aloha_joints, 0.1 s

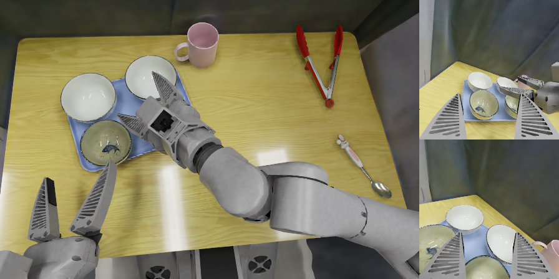R joints -41 -27 -57 -127 45 -57 -33, 528 160 129, 70 53 -48, 69 -67 26, 106. L joints 141 -17 -9 -168 -18 32 -11, 355 255 179, 93 -1 -37, 12 -94 32, 119. Camera 273 63 640, 28 -9 -96, -8 -99 7
[2.461, -0.303, -0.160, -2.928, -0.307, 0.557, -0.191, 0.99, -0.724, -0.475, -0.999, -2.211, 0.790, -0.995, -0.576, 0.89]

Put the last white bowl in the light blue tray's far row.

[2.461, -0.303, -0.160, -2.928, -0.307, 0.557, -0.191, 0.99, -0.777, -0.554, -0.984, -2.323, 0.777, -0.966, -0.595, 1.00]
